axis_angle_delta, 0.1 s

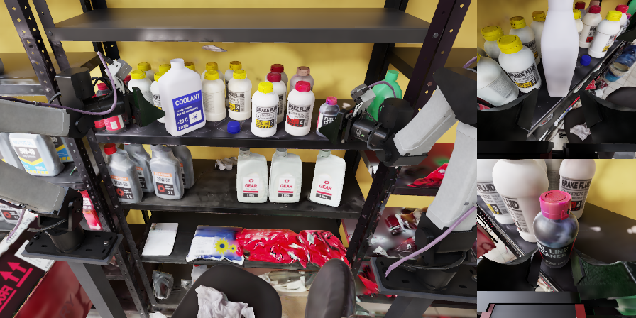R 399 -226 30, 71 71 -2, 71 -71 1, 52. L 324 281 103, 75 -66 -6, -66 -75 1, 80. Camera -381 -48 460, 80 10 -59, 12 -99 -1

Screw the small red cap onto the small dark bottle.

right position: 0.0 0.0 0.0; rotation: -0.26 -0.83 0.50 0.1; gripper: 1.1
left gripper: 8.1
